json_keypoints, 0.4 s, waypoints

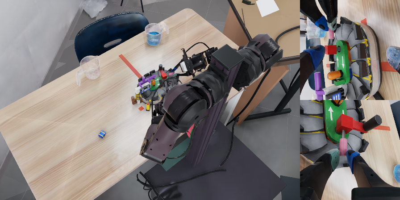R 312 -92 87, 46 68 -56, 85 -17 50, 10. L 241 -30 84, 53 -67 -52, -59 14 -79, 93. Camera -261 462 1105, 43 -31 -85, -59 -81 0
{"right": {"points": [256.3, -173.8, 154.4, 299.1, -89.2, 79.3, 324.9, -94.2, 94.5]}, "left": {"points": [177.3, 50.9, 145.4, 207.5, -22.0, 38.9, 274.3, -37.8, 128.1]}}

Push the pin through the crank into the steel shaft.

{"right": {"points": [257.7, -164.8, 154.3, 304.8, -81.0, 81.9, 321.8, -84.3, 91.9]}, "left": {"points": [177.3, 51.0, 145.5, 207.5, -21.9, 38.9, 274.4, -37.7, 128.4]}}
